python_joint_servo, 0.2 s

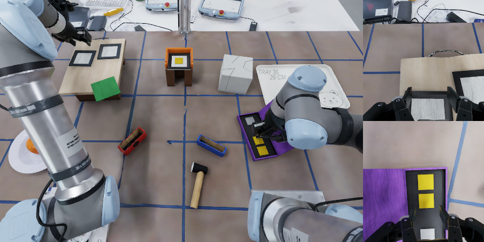R joints 79 -103 144 -131 -90 -202, 321 -301 68, 0 0 -100, -20 98 0, 44. L joints -69 -132 -55 -236 -80 200, 720 467 160, 47 0 -88, -1 -100 0, 62. Camera 4 -2 725, 49 2 -87, 2 -100 -1
right.servo_j([1.380, -1.806, 2.515, -2.294, -1.567, -3.523])
right.gripper.move(0.044)
left.servo_j([-1.197, -2.311, -0.967, -4.119, -1.401, 3.483])
left.gripper.move(0.062)

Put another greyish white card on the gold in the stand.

left.servo_j([-1.194, -2.319, -0.961, -4.124, -1.399, 3.489])
